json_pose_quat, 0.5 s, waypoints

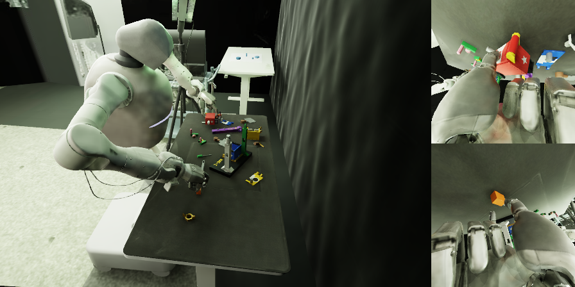R 328 -241 52, 7 24 -97, -100 8 -5, 35, tips -53 -73 197, -51 -116 196, -28 -80 96, -7 -84 89, 10 -90 78. L 321 429 67, 14 -34 -93, 99 2 14, 59, tips -50 60 198, -49 132 198, -26 77 97, -6 79 93, 13 85 83. Camera 473 -1095 816, -6 84 -53, 100 7 0
{"right": {"position": [0.328, -0.241, 0.052], "rotation": [0.107, -0.676, 0.726, 0.065], "gripper": 0.035, "thumb": [-0.053, -0.073, 0.197], "index": [-0.051, -0.116, 0.196], "middle": [-0.028, -0.080, 0.096], "ring": [-0.007, -0.084, 0.089], "little": [0.010, -0.090, 0.078]}, "left": {"position": [0.321, 0.429, 0.067], "rotation": [0.171, 0.697, 0.692, -0.071], "gripper": 0.059, "thumb": [-0.050, 0.060, 0.198], "index": [-0.049, 0.132, 0.198], "middle": [-0.026, 0.077, 0.097], "ring": [-0.006, 0.079, 0.093], "little": [0.013, 0.085, 0.083]}}

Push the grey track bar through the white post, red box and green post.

{"right": {"position": [0.328, -0.241, 0.053], "rotation": [0.107, -0.676, 0.726, 0.064], "gripper": 0.037}, "left": {"position": [0.399, 0.314, 0.188], "rotation": [0.231, 0.667, 0.694, -0.143], "gripper": 0.017}}
